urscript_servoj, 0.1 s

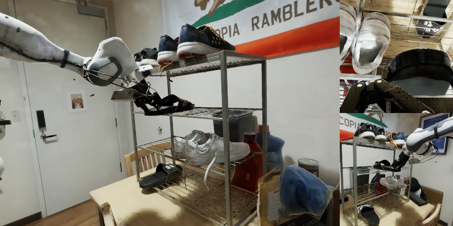R joints -29 -17 27 -127 20 144 -21, 604 1 429, 56 5 -83, -9 100 0, 84. Camera 84 -655 524, 68 73 -12, 73 -68 -7
servoj([-0.5076, -0.3008, 0.4627, -2.2153, 0.3429, 2.5191, -0.3594])
rq_move(13)

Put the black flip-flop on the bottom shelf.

servoj([-0.5077, -0.3078, 0.4595, -2.2019, 0.3437, 2.5103, -0.3596])
rq_move(127)
